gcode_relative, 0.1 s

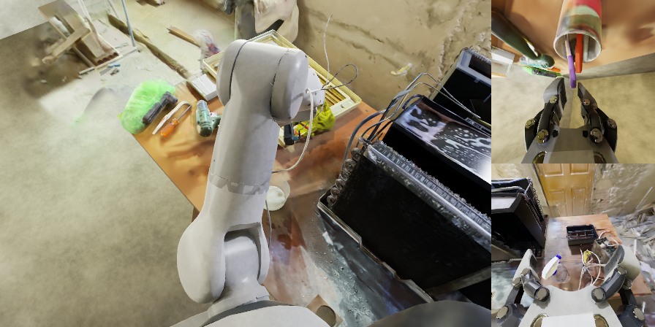R 457 -349 401, 93 26 -27, 26 -96 -1, 126. L 179 626 141, -47 33 -82, -40 -91 -13, 21. Camera -22 79 865, 20 52 -83, 93 -36 0

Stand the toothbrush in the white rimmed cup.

T2 G91 G1 X4.6 Y-1.6 Z17.0 A-0.4 B-1.2 C-0.4 S24.1
